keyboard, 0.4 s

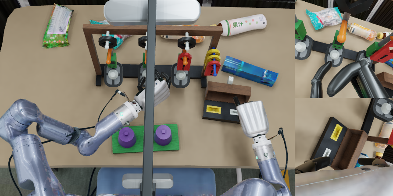R 300 1133 422, -27 79 54, -31 -61 73, 50, tips -13 87 137, -25 123 153, -27 73 96, -43 81 86, -57 79 69. L 18 1063 504, 5 69 72, 96 -23 15, 52, tips 23 80 131, 44 122 147, 37 72 86, 53 78 76, 67 77 62. Camera 1278, 0 93 38, 100 0 0

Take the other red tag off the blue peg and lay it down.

R> a10 r5 w11 i5 q4 l10 z4 L> a44 f4 s12 k4 q4 l9 z5
